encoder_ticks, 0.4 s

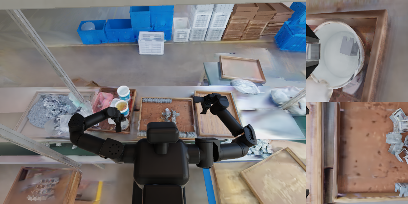R joints -30 -68 28 -111 8 29 81, 451 -349 218, 17 21 -96, 98 -1 17, 107. L joints -95 72 -122 -105 -53 -27 -40, 410 340 76, 31 0 -95, -11 99 -4, 30. Camera -198 20 1274, 56 3 -83, 1 -100 -2
1703,1279,2363,785,2141,2382,2967,107,972,2862,663,850,1449,1743,1597,30

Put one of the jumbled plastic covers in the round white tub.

1703,1279,2363,785,2141,2382,2967,107,1007,2834,650,878,1431,1779,1622,19
